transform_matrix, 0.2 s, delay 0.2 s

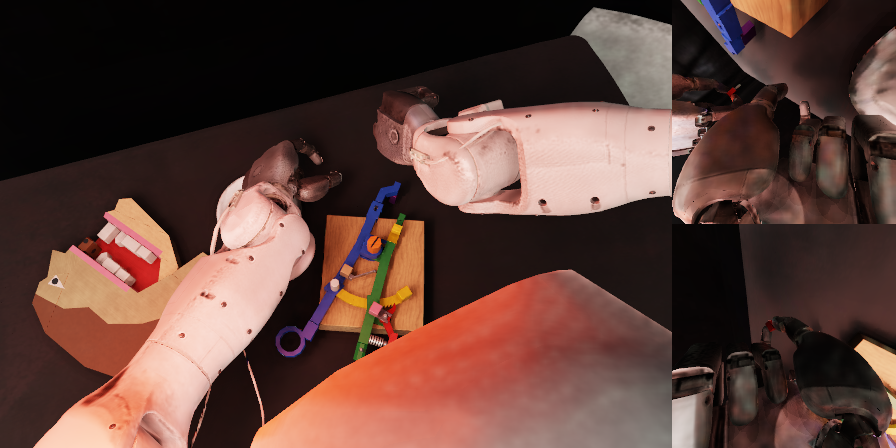R 544 -205 109, 49 -53 -69, -80 -59 -11, 7, tips -46 -85 192, -45 -100 193, -28 -77 96, -8 -81 89, 9 -88 81. L 558 -68 46, 10 -66 -74, 91 36 -20, 29, tips -53 74 195, -51 111 195, -29 79 95, -10 81 92, 9 87 82. Camera 186 62 801, 34 -14 -93, -37 -93 0
right matrix: 0.345 -0.798 0.494 0.544 -0.603 -0.592 -0.535 -0.205 0.719 -0.113 -0.685 0.109; gripper: 0.007; thumb: -0.046 -0.085 0.192; index: -0.045 -0.100 0.193; middle: -0.028 -0.077 0.096; ring: -0.008 -0.081 0.089; little: 0.009 -0.088 0.081
left matrix: -0.401 0.910 0.105 0.558 0.654 0.364 -0.662 -0.068 -0.641 -0.197 -0.742 0.046; gripper: 0.029; thumb: -0.053 0.074 0.195; index: -0.051 0.111 0.195; middle: -0.029 0.079 0.095; ring: -0.010 0.081 0.092; little: 0.009 0.087 0.082

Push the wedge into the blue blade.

right matrix: 0.437 -0.718 0.542 0.540 -0.449 -0.696 -0.561 -0.181 0.780 0.002 -0.626 0.118; gripper: 0.000
left matrix: -0.401 0.910 0.105 0.558 0.654 0.365 -0.662 -0.068 -0.641 -0.197 -0.742 0.046; gripper: 0.030
